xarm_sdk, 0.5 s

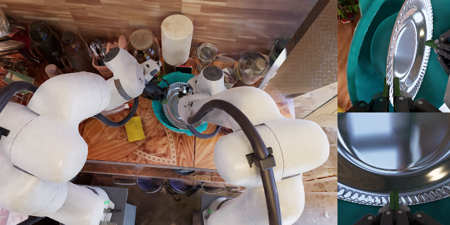R 442 -157 68, 0 -1 -100, 100 -4 0, 0. L 442 14 149, -6 -50 -86, -6 -86 51, 9. Camera -15 -36 1150, 37 2 -93, 8 -100 1
right.set_servo_cartesian([442.0, -156.7, 68.5, 179.8, 0.3, 87.9])
right.set_gripper_position(0)
left.set_servo_cartesian([442.0, 14.5, 148.7, 149.5, 1.3, -4.4])
left.set_gripper_position(83)

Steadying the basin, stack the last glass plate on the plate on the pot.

right.set_servo_cartesian([438.4, -158.1, 62.8, 179.9, 1.1, 88.4])
left.set_servo_cartesian([454.9, 11.7, 150.0, 149.2, 0.2, -3.4])
left.set_gripper_position(0)
